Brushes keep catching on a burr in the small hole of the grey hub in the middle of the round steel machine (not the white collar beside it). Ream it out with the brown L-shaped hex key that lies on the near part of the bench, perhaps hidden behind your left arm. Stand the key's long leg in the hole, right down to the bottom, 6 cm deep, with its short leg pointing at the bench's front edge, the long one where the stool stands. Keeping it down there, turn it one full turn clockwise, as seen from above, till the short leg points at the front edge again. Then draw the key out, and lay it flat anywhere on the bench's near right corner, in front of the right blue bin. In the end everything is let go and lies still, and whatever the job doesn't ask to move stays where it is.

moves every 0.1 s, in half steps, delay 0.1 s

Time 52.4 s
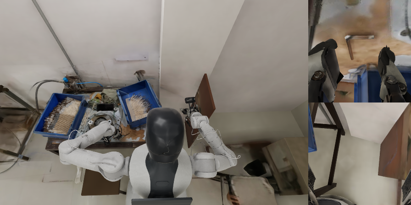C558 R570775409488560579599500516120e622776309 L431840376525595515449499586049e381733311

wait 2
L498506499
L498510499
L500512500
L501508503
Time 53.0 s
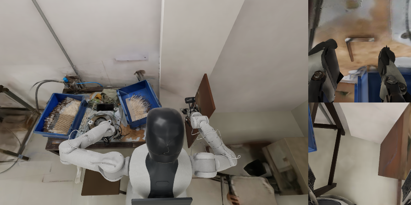C558 R570775409488560579599500516120e622776309 L431842376526595515450500586049e381733312

L499508502
L499510502
L499512502
L500508500
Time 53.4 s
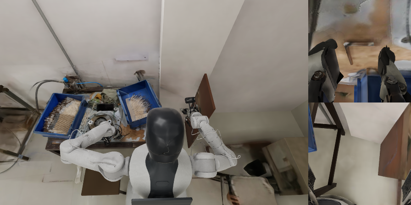C558 R570775409488560579599500516120e622776309 L431844376526595515450500586049e382734313

L500508500
L501510503
L499508502
L500504500
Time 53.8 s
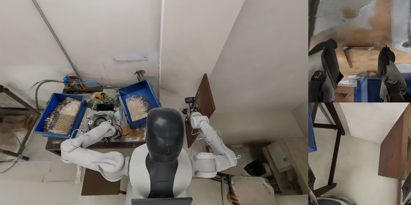C558 R570775409488560579599500516120e622776309 L431845376526595515450500586049e382735313

L500504500
L500504500
hold
L500504500
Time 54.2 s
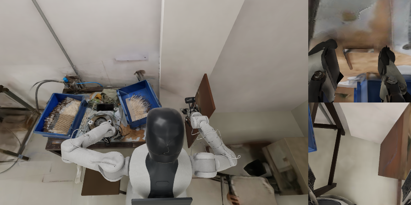C558 R570775409488560579599500516120e622776309 L431846376526595515450500586049e382735314

L499504502
L500504500
L500500500
hold
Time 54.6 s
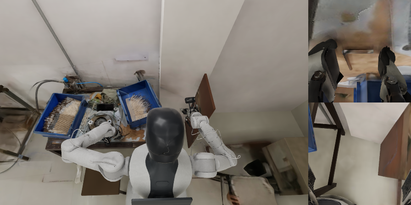C558 R570775409488560579599500516120e622776309 L431846377526595515450500586049e382735314

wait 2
L500500500500500500460
L500500500500500500460
L497500501500500500463
L497500501500500500464
